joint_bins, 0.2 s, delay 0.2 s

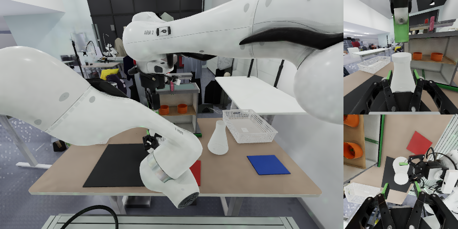R joints 35 17 14 -78 -4 95 118, 444 63 269, 0 0 -100, -92 -39 0, 72. L joints -48 13 -18 -132 94 85 -143, 446 64 172, 92 38 5, 38 -92 0, 64. Camera -102 -43 547, 88 4 -47, 3 -100 -4

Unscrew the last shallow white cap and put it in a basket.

128 128 128 123 128 133 128 226 128 128 128 128 128 128 128 74
